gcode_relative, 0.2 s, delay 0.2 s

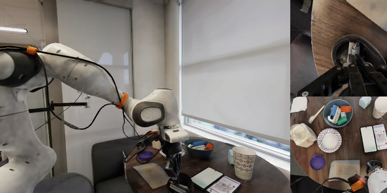R 484 -153 59, 7 -12 -99, 84 55 -1, 5. Camera 163 -556 411, 44 90 -7, 90 -44 -2

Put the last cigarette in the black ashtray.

G91 G1 X0.0 Y0.0 Z0.0 A0.0 B0.0 C0.0 S19.3
